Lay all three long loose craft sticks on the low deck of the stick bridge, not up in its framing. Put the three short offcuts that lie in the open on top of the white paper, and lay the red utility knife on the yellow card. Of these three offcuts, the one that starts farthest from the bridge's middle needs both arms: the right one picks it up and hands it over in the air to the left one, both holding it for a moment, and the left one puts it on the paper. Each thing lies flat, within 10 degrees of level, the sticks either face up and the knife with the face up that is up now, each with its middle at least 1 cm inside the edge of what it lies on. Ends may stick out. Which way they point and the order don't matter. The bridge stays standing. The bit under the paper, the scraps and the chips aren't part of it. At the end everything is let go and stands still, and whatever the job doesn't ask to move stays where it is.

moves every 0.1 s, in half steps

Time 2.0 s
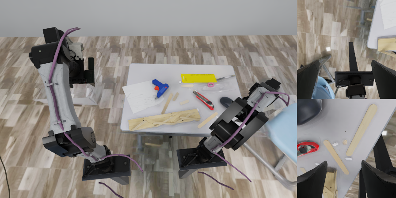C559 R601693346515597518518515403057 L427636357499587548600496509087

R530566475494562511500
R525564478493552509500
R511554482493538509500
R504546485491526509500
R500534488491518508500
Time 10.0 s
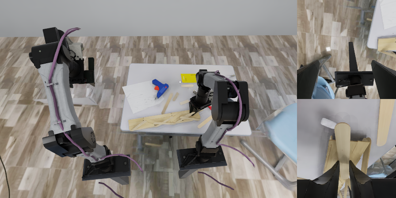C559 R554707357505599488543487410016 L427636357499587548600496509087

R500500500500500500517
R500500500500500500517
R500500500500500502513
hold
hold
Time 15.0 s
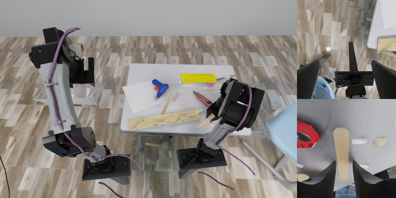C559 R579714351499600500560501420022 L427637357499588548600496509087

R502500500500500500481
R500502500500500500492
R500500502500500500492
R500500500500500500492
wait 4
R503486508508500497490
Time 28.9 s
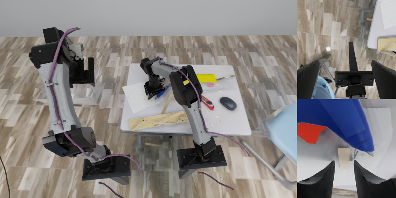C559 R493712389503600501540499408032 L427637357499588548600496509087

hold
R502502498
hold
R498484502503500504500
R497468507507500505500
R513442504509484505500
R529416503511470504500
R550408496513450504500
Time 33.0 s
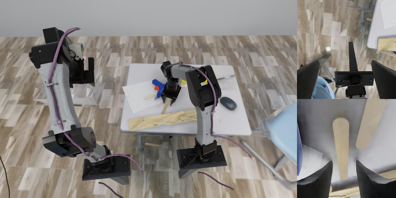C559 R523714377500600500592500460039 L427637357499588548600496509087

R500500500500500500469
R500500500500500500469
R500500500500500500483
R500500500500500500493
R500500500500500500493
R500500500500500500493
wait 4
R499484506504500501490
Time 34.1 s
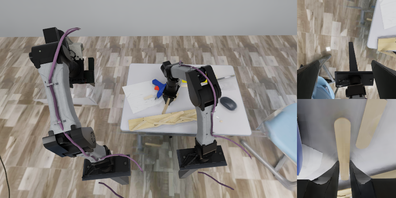C559 R523714377500600500592500460016 L427637357499588548600496509087

R496468511511500504490
R482438503509514503490
R468406493509528503490
R441398471506546501490
R411404462510560500490
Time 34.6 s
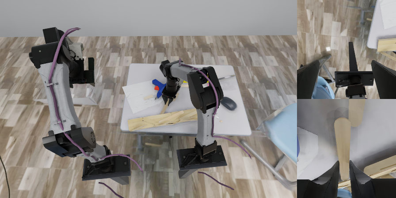C559 R519707371502600496586496450016 L427637357499588548600496509087

R392428434508568501490
R389450417506574499490
R404472410500578498490
R419486412495578497490
R441498433496570499490
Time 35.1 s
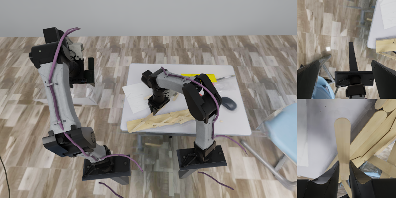C559 R500703355505600494562492422016 L427637357499588548600496509087

R455504447498558500490
R475508468500542500490
R483510482500530500490
R491506491500518500490
R493506493498510498490
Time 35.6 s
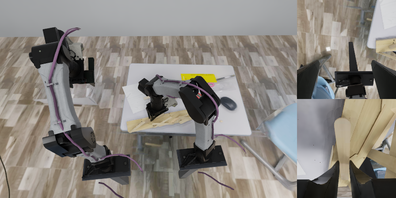C559 R497708350507599490545488411016 L427637357499588548600496509087

R492504491498506498490
R493502493
R491500493
R491498493
R491498493
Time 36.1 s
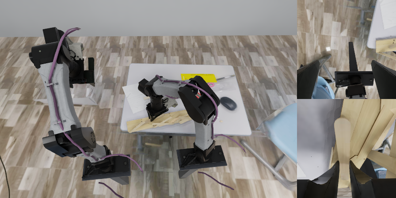C559 R497708349508599490544487411016 L427637357499588548600496509087

R491498493
R493498495
R493498497
R496498499
hold
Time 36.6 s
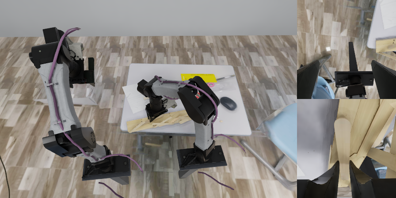C559 R496708349508599489543487410016 L427637357499588548600496509087

hold
hold
hold
R498498502500500502516
R498498502500500502516
R500498502500500502513
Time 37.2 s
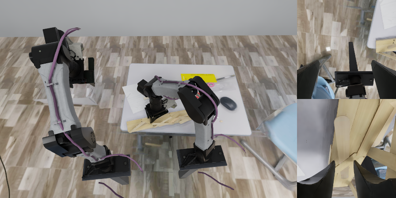C559 R496708348507599489542487410031 L427637357499588548600496509087

hold
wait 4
R497482505505500505500
R493464507509498509500
R520448523513500508500
R551434538515500508500
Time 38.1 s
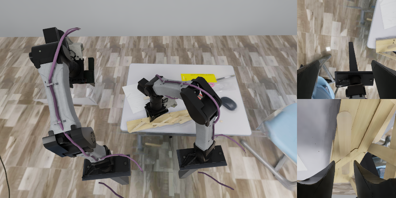C559 R496704350504600492542491410031 L427637357499588548600496509087

R598448555517500503500
R635470557516498499500
R659490553513494494506
R662496549513490492506
R660496547515488492506
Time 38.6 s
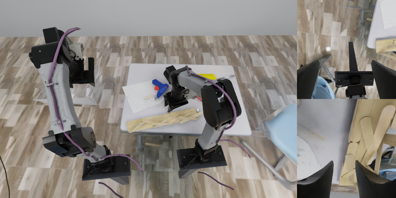C559 R522700363501600499536499407037 L427637357499588548600496509087

R663496541517486491500
R664494526515484492500
R666494512513484492500
R648496486511484492500
R628496467511482492500
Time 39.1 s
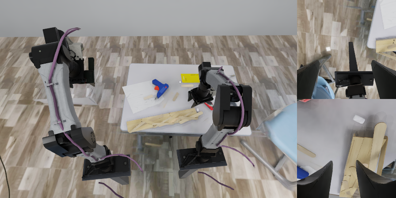C559 R555700368502600507534506406039 L427637357499588548600496509087

R597500458509482492500
R575506462509484492500
R546516468503486495505
R526524474500490498505
R511522480496492499500
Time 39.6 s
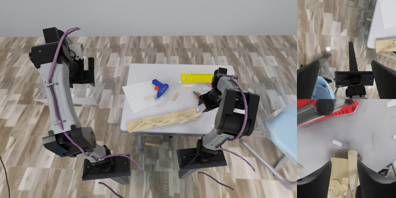C559 R566703362503599510539508408043 L427637357499588548600496509087

R505522481494496501500
R502516488494498501500
R502514488
R502510489
R503508491
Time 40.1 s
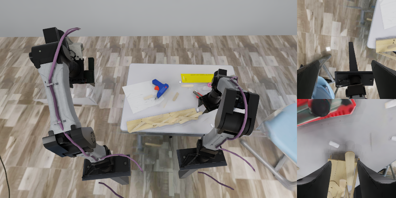C559 R567704361503600509540507409043 L427637357499588548600496509087

R503508491
R503508491
R503508491
R503504495
hold
hold
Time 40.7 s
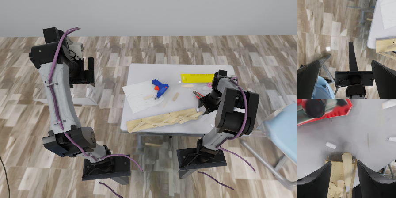C559 R567705360503600508541506409043 L427637357499588548600496509087

hold
hold
R498508498496500501500
R495512497494500501500
R495514495494500501500
R495512497494500501500
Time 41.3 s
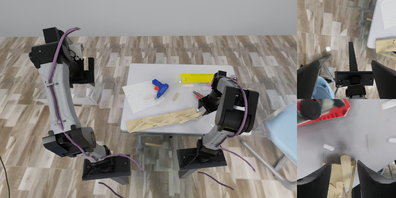C559 R567707359502600505541504409043 L427637357499588548600496509087

R493514495492500501500
R493512495494500501500
R495510497496500501500
R495506497496500501500
R495506497496500501466
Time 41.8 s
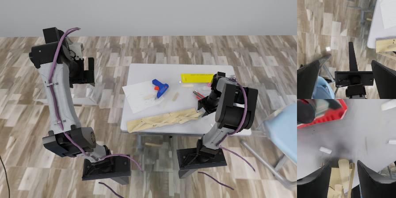C559 R566709358501600501541501409036 L427637357499588548600496509087

R496502499498500500466
R496500501500500500480
R496500501500500500494
R496500501500500500494
R496500501500500500494
R498500500
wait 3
R498500500500504500490
R496500501500508500490
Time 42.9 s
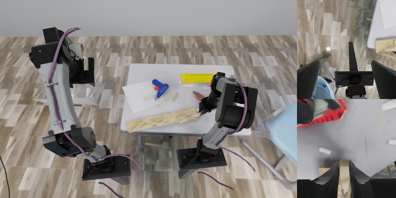C559 R566709358501600501540500409016 L427637357499588548600496509087

R496500503500512500504
R497500505500514500500
R499498504500514500500
R499498504500516500500
R499498504500512500500
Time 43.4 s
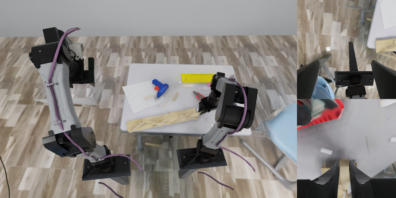C559 R566709359501600500534500406016 L427637357499588548600496509087

R500498502500508500490
hold
R500498502500504500504
hold
hold
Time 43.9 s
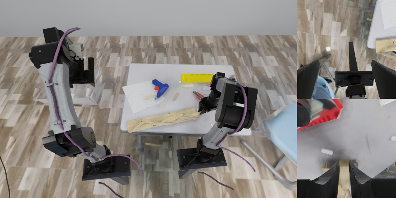C559 R566709359501600500532500405016 L427637357499588548600496509087

hold
hold
hold
R500500502500504500490
R501500504500508500490
R501500504500510500504
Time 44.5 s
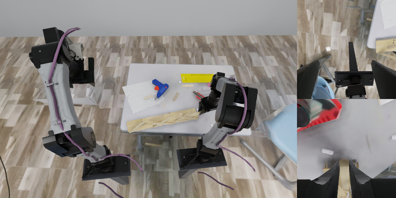C559 R566709360501600500530500404016 L427637357499588548600496509087

R499500506500512500500
R501500506500514500500
R501498506500514500490
R501500506500510500490
R501500506502508500504
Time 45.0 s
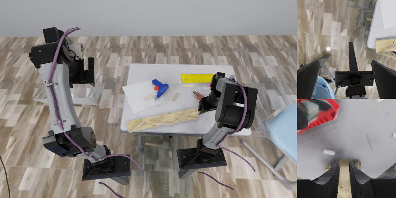C559 R565709360501600500523500403016 L427637357499588548600496509087

R501500504
R500498502500502500490
hold
R500500502500500500504
hold
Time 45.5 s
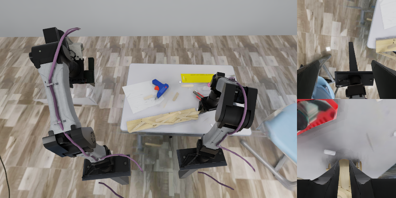C559 R565709361501600500521500402016 L427637357499588548600496509087

R500500502500500500517
R500498502500500500516
R500498502500500500511
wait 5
R504482510510500496500
R505464517517500495500
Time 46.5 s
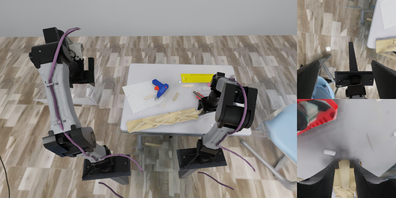C559 R565709361501600501521500402031 L427637357499588548600496509087

R508454525519480493500
R511448531517462493500
R512456535511442492506
R511464531507428491506
R511478529502420489507
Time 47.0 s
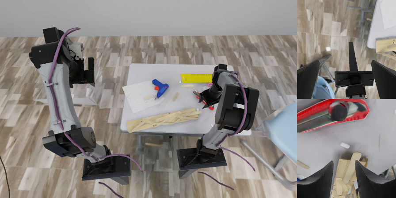C559 R568701368503599511544508411037 L427637357499588548600496509087

R512488522498418490500
R513492520498416490506
R516492522498416490500
R516492524498414488506
R516494526498414488500
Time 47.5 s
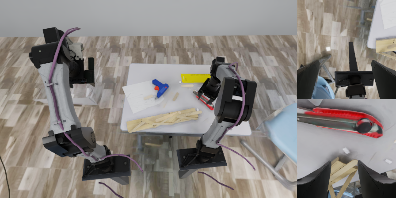C559 R570700372502599512581505442046 L427637357499588548600496509087

R516496526500414488506
R519496527500416488500
R519498527498416488505
R519500527498416488500
R518502525498414488506
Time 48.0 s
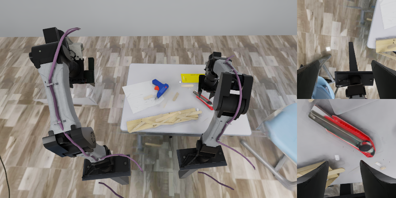C559 R574700378501599513599501487053 L427637357499588548600496509087

R518502521498414488500
R516502522498414488506
R513504520498416488500
R513512520498416488505
R513518520498416488500
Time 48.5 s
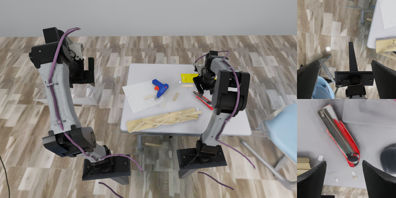C559 R578701382500599512593496535062 L427637357499588548600496509087

R512524514498426490500
R509528507497438492500
R505532495493458495500
R499538484488474498500
R499534480488484500500
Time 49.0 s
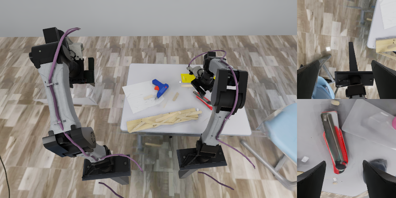C559 R580704385499599511580494560062 L427637357499588548600496509087

R497526482490490500500
R497518484494492499500
R499516484494494499500
R499516484494494499500
R497516484494494499500
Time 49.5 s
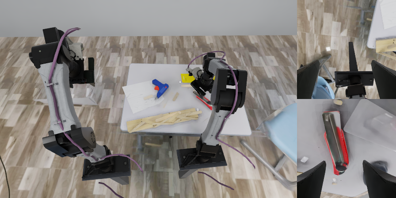C559 R580705384499600509579495562062 L427637357499588548600496509087

R498512486496496499500
R499508492
R501504496
hold
hold
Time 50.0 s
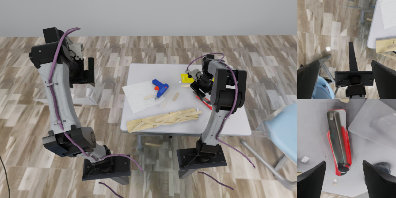C559 R580707383499600507578496563062 L427637357499588548600496509087

hold
R502504500498500500500
R502510498496500501500
R502514498
R502516498494500501500
R504516497494500501500
R504516497494500501500
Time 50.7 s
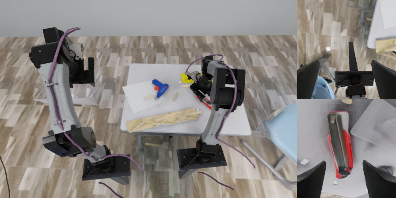C559 R580710382499600504577498564062 L427637357499588548600496509087

R504514499494502501500
R504514499494502503500
R506512501
R504510501496502501500
R504510501496502501500
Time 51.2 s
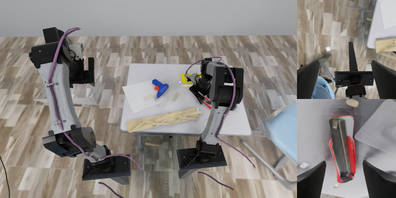C559 R580713380498600499577502564062 L427637357499588548600496509087

R504510499
R504510499496502503500
R500500500500500500500
hold
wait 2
R502500500500502500460
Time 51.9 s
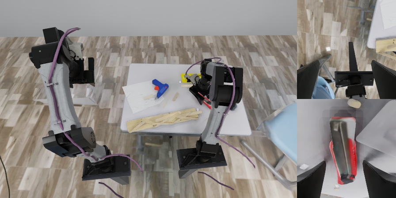C559 R580714380498600498577502564054 L427637357499588548600496509087

R502500500500500500460
R502500500500500500474
R502500498500500500483
R502500498500502500483
R500500498500502500483
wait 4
R501482506506500499490
R502466512512500500490
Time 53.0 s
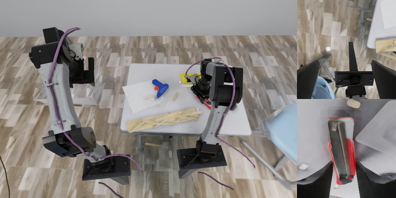C559 R580714380498600499577502564038 L427637357499588548600496509087

R502448522512520500490
R501432532514540502490
R500422553516560501490
R503420568518572501490
R503434568517580503490
